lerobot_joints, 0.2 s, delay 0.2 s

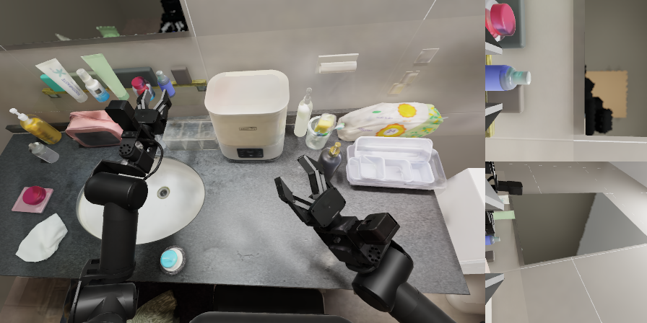R joints 7 -42 32 -135 -34 -19 -4, 358 -46 362, 66 61 43, 72 -68 -14, 65. L joints -14 27 3 -112 30 30 7, 618 328 317, 100 -3 1, -3 -100 0, 50. Camera 153 3 792, 46 11 -88, 6 -99 -10
{"right_j1.pos": 7.5, "right_j2.pos": -42.2, "right_j3.pos": 31.7, "right_j4.pos": -134.7, "right_j5.pos": -33.8, "right_j6.pos": -18.6, "right_j7.pos": -4.3, "right_grip.pos": 61, "left_j1.pos": -14.4, "left_j2.pos": 27.4, "left_j3.pos": 2.7, "left_j4.pos": -112.2, "left_j5.pos": 29.7, "left_j6.pos": 30.1, "left_j7.pos": 6.7, "left_grip.pos": 47}

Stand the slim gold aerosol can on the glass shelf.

{"right_j1.pos": -1.0, "right_j2.pos": -44.0, "right_j3.pos": 37.2, "right_j4.pos": -131.7, "right_j5.pos": -28.1, "right_j6.pos": -12.3, "right_j7.pos": 6.5, "right_grip.pos": 62, "left_j1.pos": -14.4, "left_j2.pos": 27.4, "left_j3.pos": 2.7, "left_j4.pos": -112.2, "left_j5.pos": 29.7, "left_j6.pos": 30.1, "left_j7.pos": 6.7, "left_grip.pos": 48}
